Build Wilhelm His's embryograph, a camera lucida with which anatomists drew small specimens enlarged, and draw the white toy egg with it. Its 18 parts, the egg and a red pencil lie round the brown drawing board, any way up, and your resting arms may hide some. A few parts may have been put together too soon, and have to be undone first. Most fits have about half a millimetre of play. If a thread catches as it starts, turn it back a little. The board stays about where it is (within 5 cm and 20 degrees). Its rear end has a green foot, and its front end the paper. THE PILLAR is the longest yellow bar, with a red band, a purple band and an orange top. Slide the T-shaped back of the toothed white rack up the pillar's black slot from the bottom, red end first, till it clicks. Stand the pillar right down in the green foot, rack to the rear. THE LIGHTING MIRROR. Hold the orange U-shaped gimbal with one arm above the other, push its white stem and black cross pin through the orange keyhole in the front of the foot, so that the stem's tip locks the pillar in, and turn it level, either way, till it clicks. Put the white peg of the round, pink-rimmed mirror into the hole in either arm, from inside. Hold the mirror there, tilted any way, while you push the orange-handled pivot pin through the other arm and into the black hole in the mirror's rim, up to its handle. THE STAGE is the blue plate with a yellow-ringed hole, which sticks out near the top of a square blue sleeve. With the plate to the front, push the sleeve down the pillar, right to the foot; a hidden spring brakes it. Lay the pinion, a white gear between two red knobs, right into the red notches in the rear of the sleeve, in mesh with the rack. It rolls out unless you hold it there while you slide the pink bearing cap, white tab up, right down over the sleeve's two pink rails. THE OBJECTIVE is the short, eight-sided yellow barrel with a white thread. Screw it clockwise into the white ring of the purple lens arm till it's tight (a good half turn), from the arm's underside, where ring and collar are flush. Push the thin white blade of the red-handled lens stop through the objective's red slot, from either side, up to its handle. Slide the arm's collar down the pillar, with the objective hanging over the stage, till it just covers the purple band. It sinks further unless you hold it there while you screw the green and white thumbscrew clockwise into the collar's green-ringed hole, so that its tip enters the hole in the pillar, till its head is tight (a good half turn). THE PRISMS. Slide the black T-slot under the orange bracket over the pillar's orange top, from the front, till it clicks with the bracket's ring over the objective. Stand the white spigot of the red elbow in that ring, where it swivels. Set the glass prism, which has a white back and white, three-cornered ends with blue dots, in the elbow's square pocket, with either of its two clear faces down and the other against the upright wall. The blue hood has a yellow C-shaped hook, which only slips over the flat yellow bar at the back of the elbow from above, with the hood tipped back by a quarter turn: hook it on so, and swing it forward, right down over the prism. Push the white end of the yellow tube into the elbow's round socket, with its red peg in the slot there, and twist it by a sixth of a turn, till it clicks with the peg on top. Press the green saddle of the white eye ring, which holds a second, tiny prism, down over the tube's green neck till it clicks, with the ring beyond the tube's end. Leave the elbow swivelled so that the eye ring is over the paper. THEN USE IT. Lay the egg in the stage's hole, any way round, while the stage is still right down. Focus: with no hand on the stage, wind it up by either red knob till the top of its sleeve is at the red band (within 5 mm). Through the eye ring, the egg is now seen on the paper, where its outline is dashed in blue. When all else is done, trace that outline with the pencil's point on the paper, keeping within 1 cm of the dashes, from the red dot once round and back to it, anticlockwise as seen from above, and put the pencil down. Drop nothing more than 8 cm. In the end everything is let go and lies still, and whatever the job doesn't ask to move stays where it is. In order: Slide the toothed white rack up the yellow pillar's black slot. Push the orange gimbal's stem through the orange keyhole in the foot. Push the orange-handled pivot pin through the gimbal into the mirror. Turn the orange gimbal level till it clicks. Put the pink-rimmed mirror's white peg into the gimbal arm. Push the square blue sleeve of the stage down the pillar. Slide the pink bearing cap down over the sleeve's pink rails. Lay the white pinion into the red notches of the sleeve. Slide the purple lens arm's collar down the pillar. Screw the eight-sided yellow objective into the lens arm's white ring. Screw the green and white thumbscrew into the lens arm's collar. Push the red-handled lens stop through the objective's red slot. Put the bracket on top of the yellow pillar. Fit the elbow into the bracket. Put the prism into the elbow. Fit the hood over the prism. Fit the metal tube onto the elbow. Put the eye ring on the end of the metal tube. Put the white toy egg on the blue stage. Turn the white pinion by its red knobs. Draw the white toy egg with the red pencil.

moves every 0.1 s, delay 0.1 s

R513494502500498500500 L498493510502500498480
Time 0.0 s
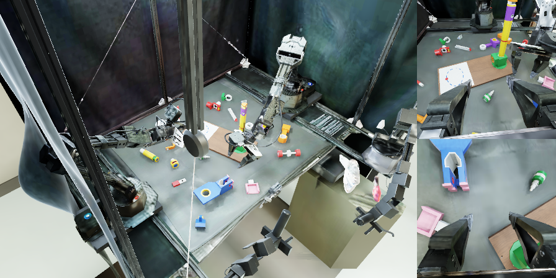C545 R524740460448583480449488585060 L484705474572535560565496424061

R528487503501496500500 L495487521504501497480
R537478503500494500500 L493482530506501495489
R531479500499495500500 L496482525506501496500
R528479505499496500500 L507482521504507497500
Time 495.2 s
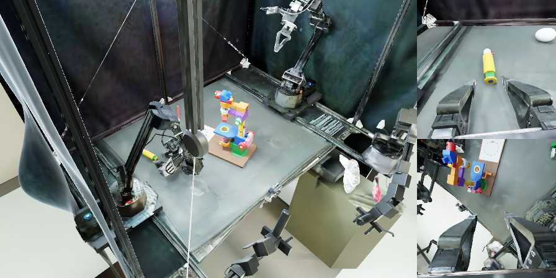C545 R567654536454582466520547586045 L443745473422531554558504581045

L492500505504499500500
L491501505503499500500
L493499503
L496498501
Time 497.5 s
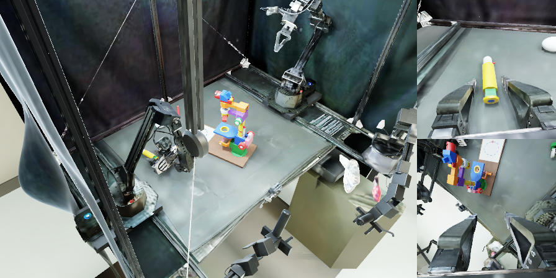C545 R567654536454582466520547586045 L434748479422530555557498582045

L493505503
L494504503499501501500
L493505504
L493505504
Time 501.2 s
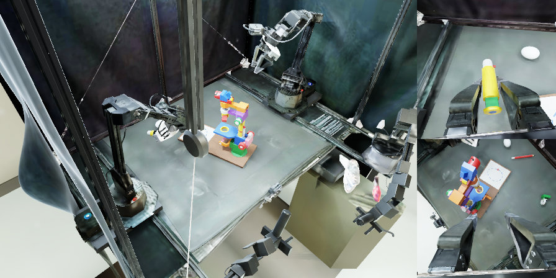C545 R542662512443582488492509599045 L442725490433562540557508582023

R484503477509492506500 L520457522499507485490
R490499485505495505500 L515468517501505489490
R491499486504495505500 L513466516502506490490
R489500483506494506500 L513461517502507490490
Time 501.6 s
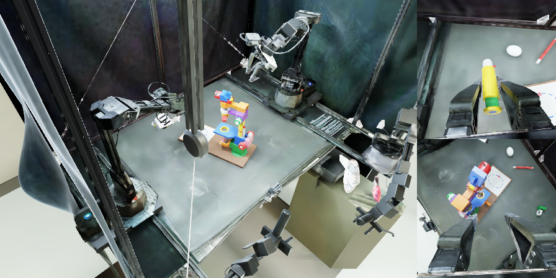C545 R537665505441580493484497599045 L447715494444572541563505577023

R487503479508493506500 L514453519503509488490
R492500485504495505500 L511463516503506490490
R492499486504495505500 L509461514503507491490
R490501484506494506500 L509457514503510491490
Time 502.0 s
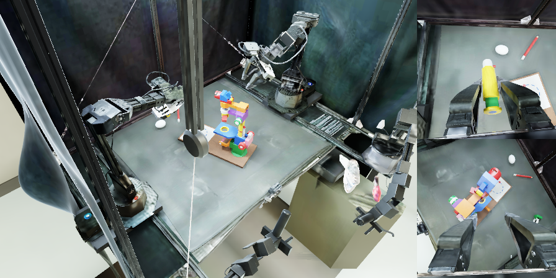C545 R533669499438578496478487597045 L450705497456578544570499572023

R489504479508493506500 L510449515504512489490
R493499486504495505500 L508460513504508492490
R497493494500498503500 L507460511503509493490
R500489500498500503500 L509455509502513493490
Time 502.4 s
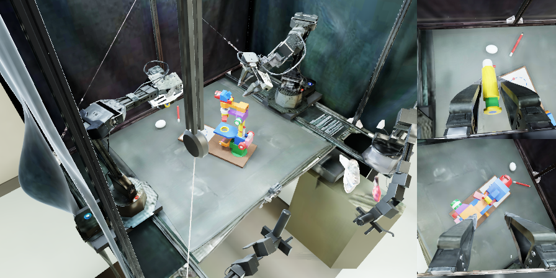C545 R530673493435576499472477593045 L452694499468582547578494563023

R501489501498500502500 L507454509503513492490
R501490501 L508453507503515492490
R501490501 L510451506502518492490
R501492501 L512452505501521493490
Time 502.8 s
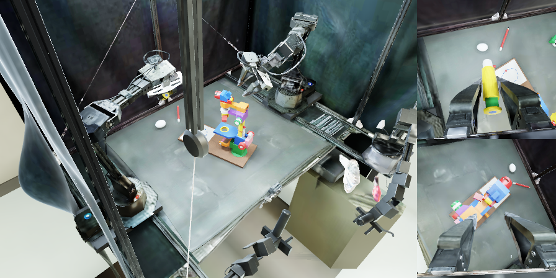C545 R529672493435576499472477593045 L454683500482585549587491548023

R501492502 L512456504500521494490
R501494502 L514464503499521494490
R501497501 L516469503499522494490
L517476504498522495490
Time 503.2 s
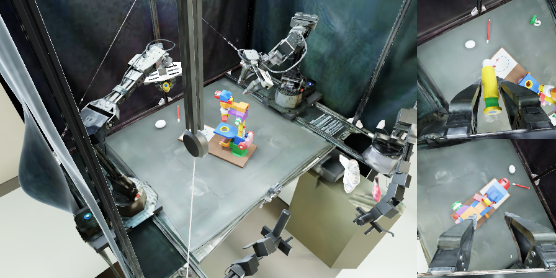C545 R529671493434575498472478594045 L458672499500588547597488523023

L517479504498522495490
L519483504498521495490
L519485505498521495490
L520489505497521495490
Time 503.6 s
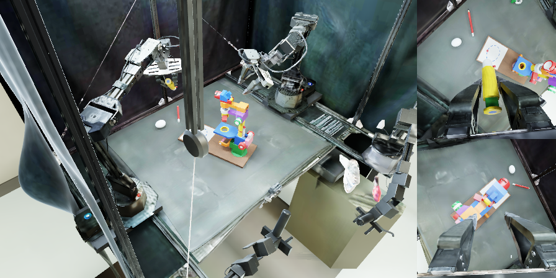C545 R530670493434575498472478594045 L464669499516591537599484497023

L520491506497521494490
L520494506497521493490
L519496506497521493490
L520496506497521492490
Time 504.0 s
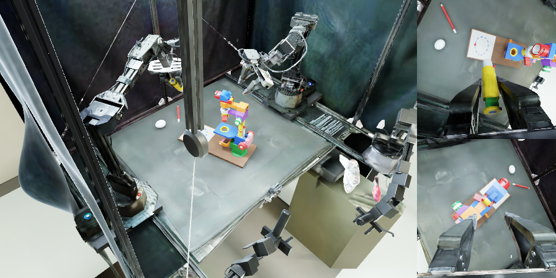C545 R530670493434575498472478594045 L470671499528593523594478472023

L519497506497520491490
L519499506496520490490
L519499507496520490490
L518499507497519488490
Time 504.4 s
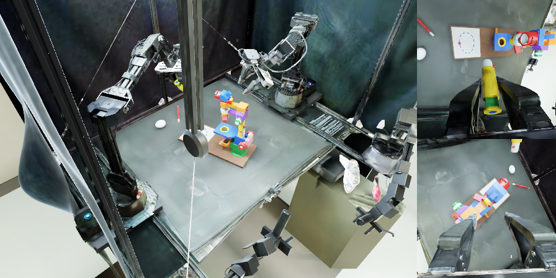C545 R530670493434575498472478594045 L476674499540591505581467452023

L518500507497519487490
L516498507498519486490
L515498507498519486490
L514496507499518484490
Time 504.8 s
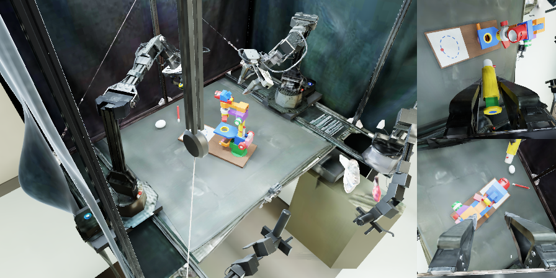C545 R530670493434575498472478594045 L481678499551585486562453438023

L514495507500517483490
L512493508501516482490
L511492509501516481490
L509491510502515480490
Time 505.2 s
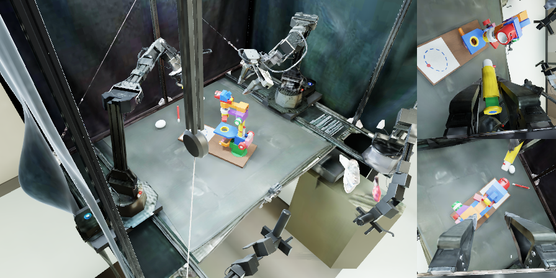C545 R530670493434575498472478594045 L485681500560574470538440430023

L508491510503515479490
L507490510504514479490
L506489510505513478490
L504488511505512477490
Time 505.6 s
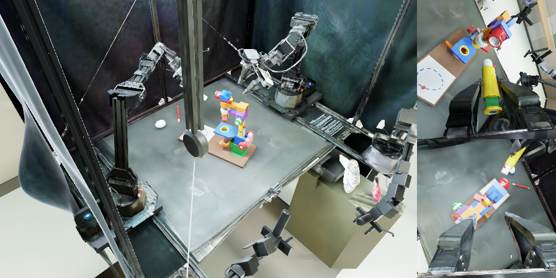C545 R530670493434575498472478594045 L488682503568559457511433426023

L502488512505511477490
L500488512506510477490
L500487512507509476490
L503489511508507475490
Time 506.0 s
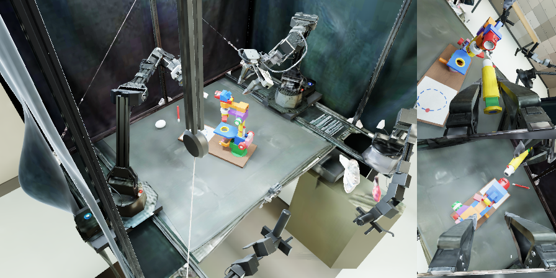C545 R530670493434575498472478594045 L488683506574541447484435426023

L506491510508507475490
L510492506507504482490
L510492502506502489490
L511491499506500493490
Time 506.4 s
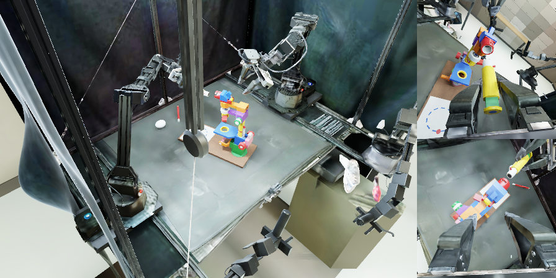C545 R530670493434575498472478594045 L490684508578526443465443425023

L511493497504500494490
L512493496504501495490
L512491495504501495490
L512491495504501495490
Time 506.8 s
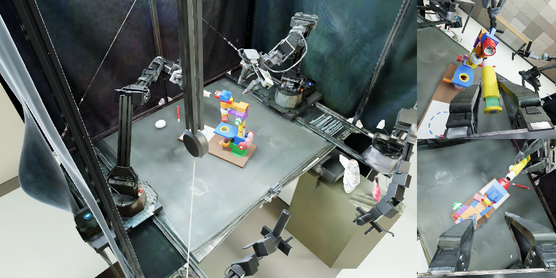C545 R530670493434575498472478594045 L492685508579524444463445425023

L510490496504501496490
L507488497504501496490
L505488498504500496490
L504488499504500496490
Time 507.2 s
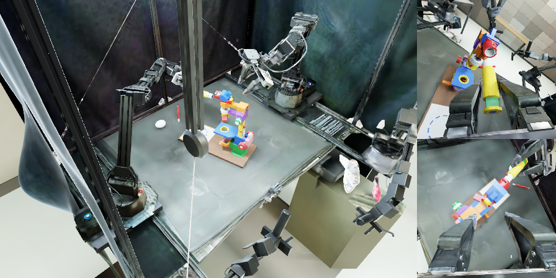C545 R530670493434575498472478594045 L493686507579523443462446425023

L504487500504500497490
L504487499504500497490
L504488499505500497490
L502489500504500498490
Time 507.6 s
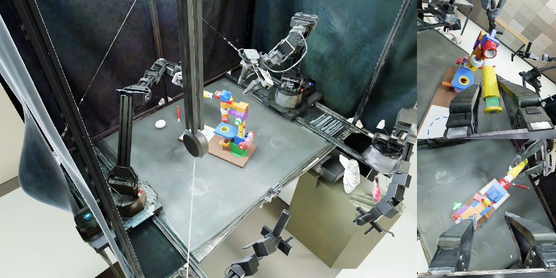C545 R530670493434575498472478594045 L494685507580522444461447425023

L502492499
L500495500
L500498500
hold
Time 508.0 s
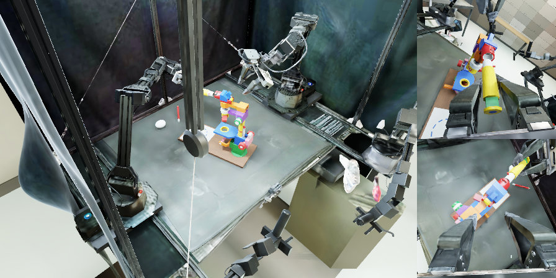C545 R530670493434575498472478594045 L494683507580522444461449423023

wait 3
L502499499
L504498497
L505499496499501500490
L505500496
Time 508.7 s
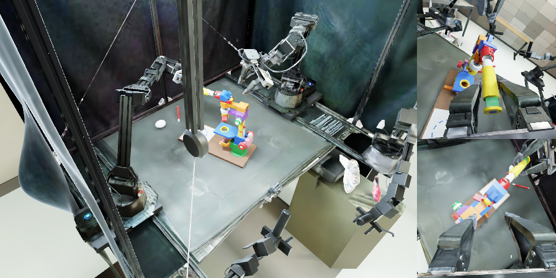C545 R530670493434575498472478594045 L495682506580523444460450423023

L504501496
L504501497
L503502498
L503502498
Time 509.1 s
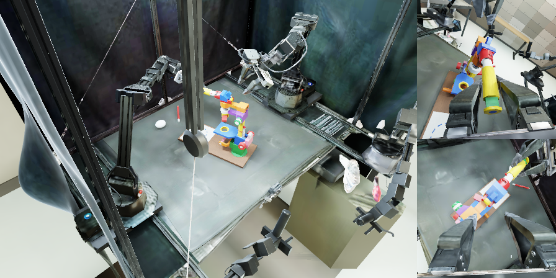C545 R530670493434575498472478594045 L497682505579523443459450423023

L504502497
L504503498
L504503496
L503503496
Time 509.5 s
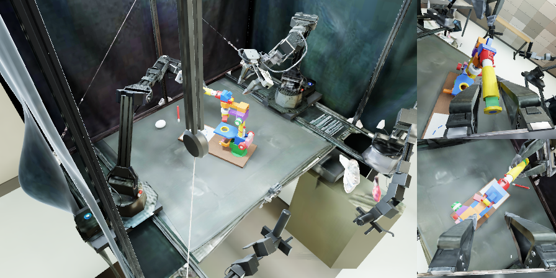C545 R530670493434575498472478594045 L498681505579523444459451423023

L502504497
L501504497
L501504498
L500503498
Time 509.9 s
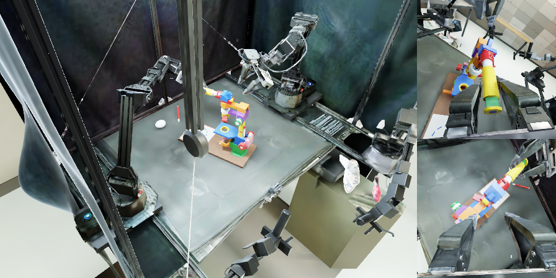C545 R530670493434575498472478594045 L499681505579523444460451423023

L501504498
L500503498
L501503499
L500502499
hold
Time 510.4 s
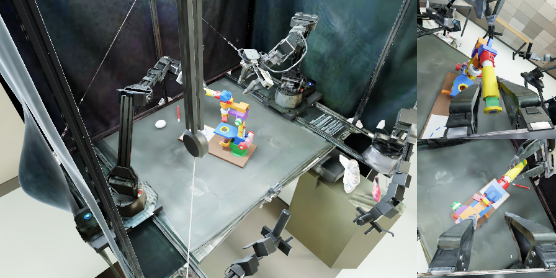C545 R530670493434575498472478594045 L499682504579522443460450424023

hold
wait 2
L503500499
L506500497500499499490
L505500497
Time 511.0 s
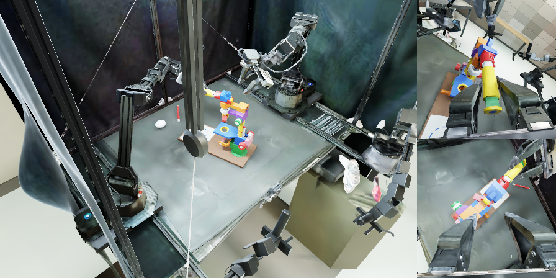C545 R530670493434575498472478594045 L499682504579522443460449424023

L505500497
L505500497
L505500498
L506500497
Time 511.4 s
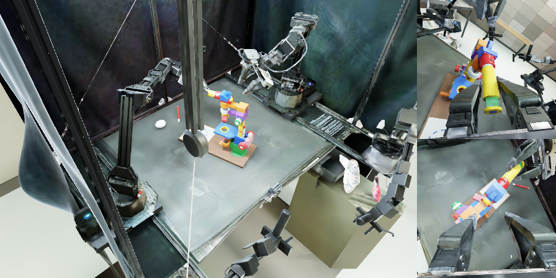C545 R530670493434575498472478594045 L501682503580522444461449424023

L505500497
L505500497
L503500498
L502500499
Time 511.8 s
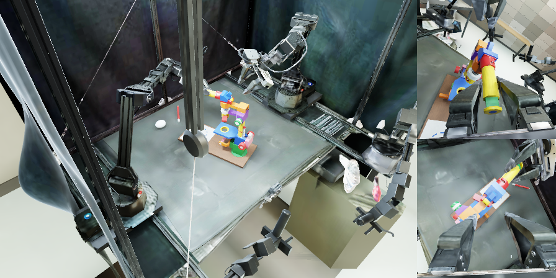C545 R530670493434575498472478594045 L502682502580522444461449424023

hold
hold
hold
hold
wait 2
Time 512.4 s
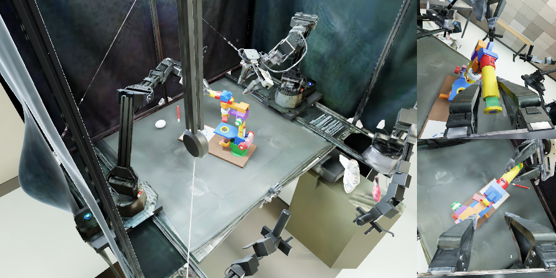C545 R530670493434575498472478594045 L502682502580522444460449424023

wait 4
L500501498492501504490
L500501498485501507490
L500501498481501509490
L500502501481501510490
L500501501481501510490
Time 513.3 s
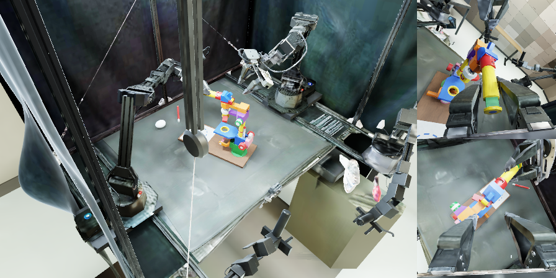C545 R530670493434575498472478594045 L502681501578519440465434434023

L500501502481500509490
L501502501480500509490
L500502502480500509490
L500501501481501509490
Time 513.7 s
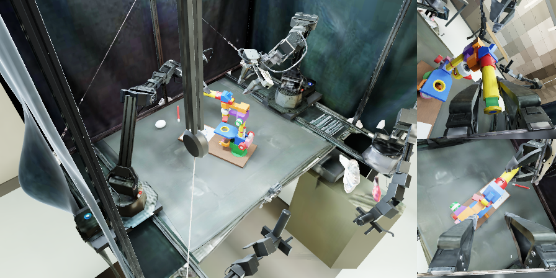C545 R530670493434575498472478594045 L502681500576513437475416452023

L500501501481501509490
L500502502480501509490
L501502502480501509490
L500502502480501509490
